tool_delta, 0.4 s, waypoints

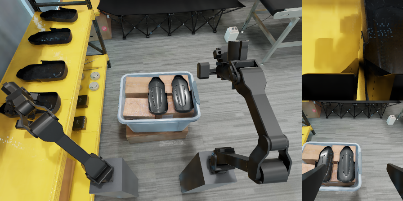R 254 550 491, -5 65 76, 100 -1 7, 86. L -645 786 389, -46 89 4, -5 -7 100, 4. Camera 860, -2 86 52, 100 3 0

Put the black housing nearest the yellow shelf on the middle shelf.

R500500500 L487494532500500500496
